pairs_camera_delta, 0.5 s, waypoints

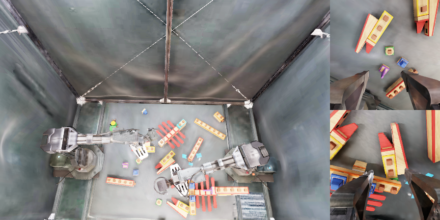R 72 386 1057, -1 43 90, -32 -85 41, 47. L -151 220 1058, -5 44 90, 54 77 -34, 54. Camera 1235, 2 -43 -90

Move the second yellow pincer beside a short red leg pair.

R: position x=+1 y=+4 z=+9 rotation rx=+0.2 ry=+0.2 rz=-0.3 grip=+1 | L: position x=+69 y=-3 z=+85 rotation rx=-1.3 ry=+14.9 rz=+27.8 grip=+1
